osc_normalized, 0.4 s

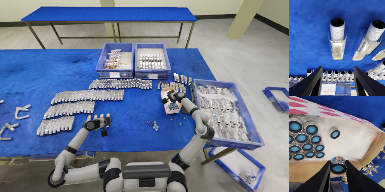R 621 -267 129, 44 -5 -90, 80 48 36, 23. L 430 308 79, 54 6 -84, -11 99 -1, 45. Camera -69 18 1013, 63 -3 -77, -4 -100 2

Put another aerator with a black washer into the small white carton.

[0.094, -0.080, -0.129, -0.017, -0.033, -0.017, 1.00, 0.000, 0.000, 0.000, 0.000, 0.000, 0.000, -0.03]
